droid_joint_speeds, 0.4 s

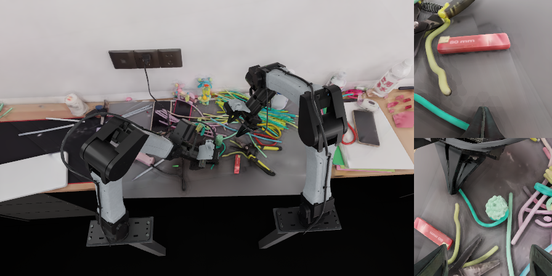R joints 17 120 94 -72 -41 -94, 320 -98 109, -30 59 -75, 93 34 -11, 68. L joints -39 112 46 9 44 53, 225 -20 18, -13 -79 -60, -97 22 -9, 0. Camera -146 24 861, 49 -2 -87, -6 -100 -1

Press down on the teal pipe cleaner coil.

[-0.01, 0.01, 0.02, -0.02, 0.00, -0.01, 0.30, 0.21, -0.23, 0.07, -0.44, 0.12, 0.23, 1.00]
